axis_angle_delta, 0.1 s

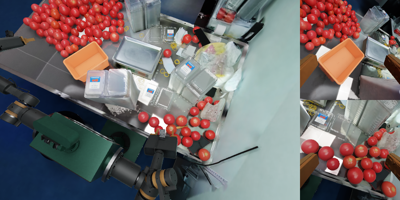R 253 -351 321, 68 7 -73, 36 -90 25, 72. L 335 493 462, 79 -3 -62, 29 -87 41, 72. Camera 192 -302 1080, 23 13 -96, 45 -89 -1

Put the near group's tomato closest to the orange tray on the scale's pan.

right position: 0.8 3.3 -2.7; rotation: -0.24 0.93 0.29 8.6
left position: 0.0 0.0 0.0; rotation: -0.95 0.10 0.29 0.1
